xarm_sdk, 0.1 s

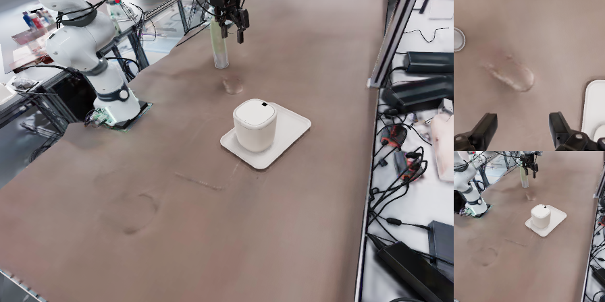R 422 309 242, -3 -3 -100, 95 -31 -2, 63. Camera 841 -536 651, -36 56 -75, 90 41 -12
arm.set_servo_cartesian([422.1, 308.7, 241.6, -178.7, 1.9, 71.8])
arm.set_gripper_position(850)

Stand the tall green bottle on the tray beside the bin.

arm.set_servo_cartesian([363.2, 369.8, 263.7, -179.7, 1.7, 70.7])
